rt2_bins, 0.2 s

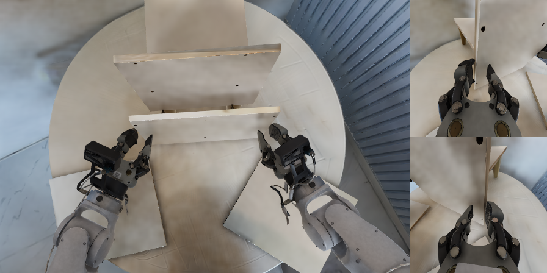R 419 -139 138, 83 51 -22, 50 -86 -9, 27. L 401 144 165, 89 -41 -20, -40 -91 10, 26. Camera 300 -7 896, 14 1 -99, 0 -100 -1

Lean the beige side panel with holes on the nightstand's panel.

0 128 128 128 127 128 128 208 128 128 128 128 128 128 208
